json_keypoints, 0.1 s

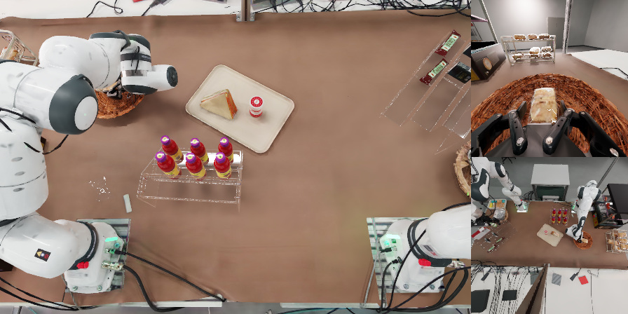R 612 36 52, 23 86 -45, 96 -26 0, 78. Camera -34 -499 1008, 33 3 -94, 0 -100 -3
{"arm": {"points": [584.3, -67.0, 106.0, 565.1, 49.4, 52.3, 659.7, 23.5, 51.9]}}

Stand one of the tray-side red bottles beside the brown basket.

{"arm": {"points": [571.2, -83.1, 170.9, 553.1, 31.7, 113.6, 646.5, 2.8, 109.8]}}
